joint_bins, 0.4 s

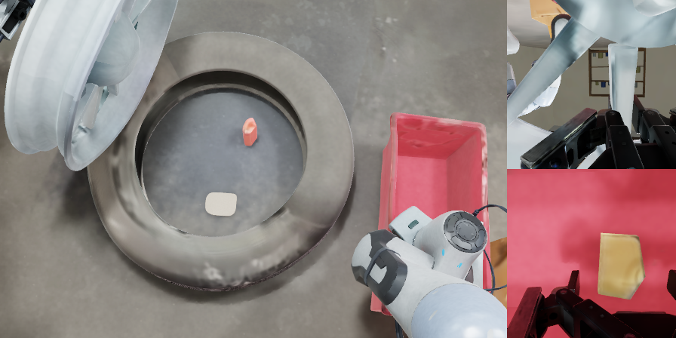R joints 17 13 -23 -148 13 159 -113, 436 -368 33, -1 -2 -100, -100 -8 1, 88. L joints 22 35 -2 -66 -71 62 109, 631 257 483, -18 -96 -19, 98 -19 0, 17. Camera 200 -78 1163, 32 7 -94, 22 -98 0

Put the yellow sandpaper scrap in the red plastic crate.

133 67 116 133 70 69 172 255 128 128 128 128 128 128 128 1
